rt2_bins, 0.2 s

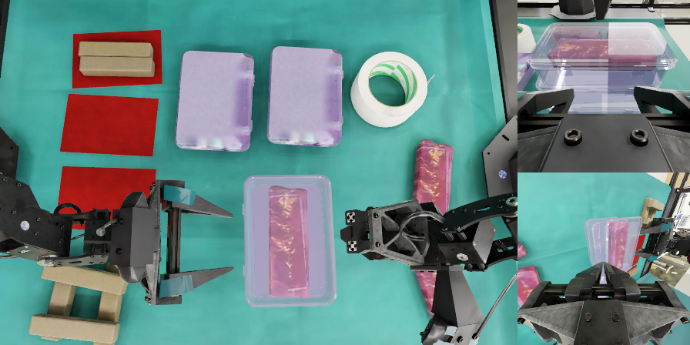R -101 -121 130, -1 58 -81, 0 81 58, 1. L -105 40 101, 1 -94 -34, -100 -1 0, 64. Camera -134 10 680, 21 -3 -98, 0 -100 3

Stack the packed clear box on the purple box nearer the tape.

0 128 132 120 128 128 128 255 128 126 128 128 128 128 1
